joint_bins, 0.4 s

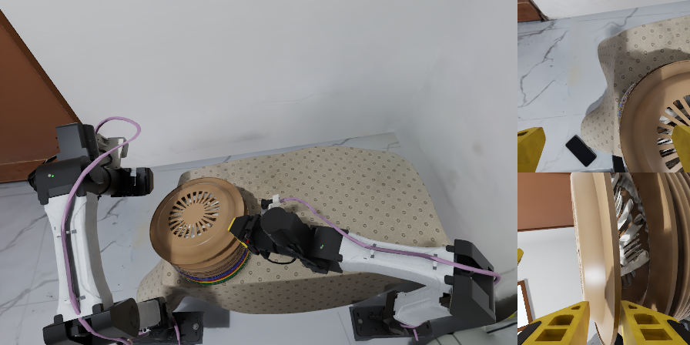R joints 67 84 61 -6 4 90, 182 102 232, 40 79 -47, -18 -44 -88, 23. L joints 14 77 99 -82 5 11, 278 362 317, 50 2 -87, 2 -100 -1, 94. Camera -118 43 943, 55 0 -83, -3 -100 -1

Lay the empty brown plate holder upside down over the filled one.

130 105 122 103 130 130 113 128 128 128 128 128 128 255
